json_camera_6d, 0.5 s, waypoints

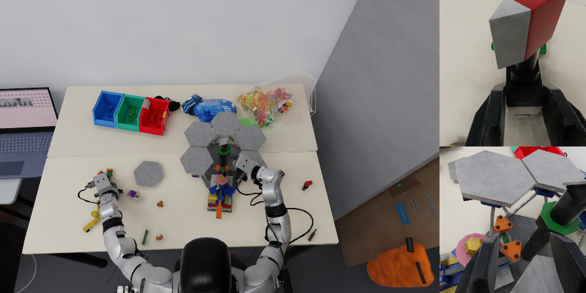R 40 63 1000, -77 -23 60, 45 -86 24, 42. L -448 158 1129, -37 -29 88, 89 -38 25, 26. Camera 1102, 1 -47 -88
{"right": {"position": [0.040, 0.063, 1.000], "rotation": [-0.464, -0.451, -0.762, 0.446, -0.863, 0.239], "gripper": 0.042}, "left": {"position": [-0.448, 0.158, 1.129], "rotation": [-0.268, -0.877, -0.398, 0.890, -0.383, 0.247], "gripper": 0.026}}

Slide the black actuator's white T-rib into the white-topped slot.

{"right": {"position": [0.015, 0.150, 0.952], "rotation": [-0.186, 0.090, -0.978, 0.193, -0.973, -0.126], "gripper": 0.042}, "left": {"position": [-0.448, 0.157, 1.129], "rotation": [-0.267, -0.878, -0.398, 0.889, -0.383, 0.250], "gripper": 0.000}}
